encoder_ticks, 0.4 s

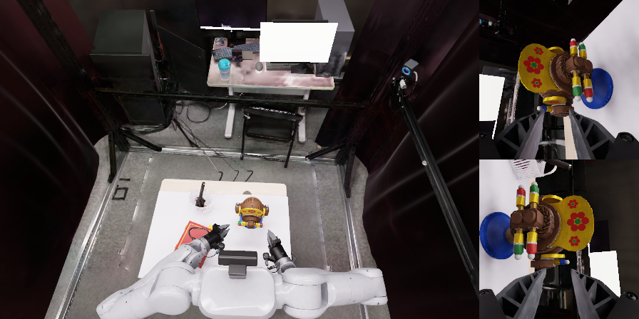R joints -69 -23 -9 -118 -17 37 -52, 298 -133 235, 91 35 -22, 25 -5 97, 26. L joints -63 36 116 -125 44 4 -7, 318 69 246, 67 -62 -41, -49 5 -87, 26. Camera -105 -16 1518, 54 3 -84, 4 -100 -1
1262,1789,1946,700,1860,2471,1457,26,1331,2458,3362,622,2553,2093,1972,26

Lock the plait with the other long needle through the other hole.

1262,1789,1946,700,1860,2471,1457,24,1333,2457,3362,623,2552,2094,1969,25
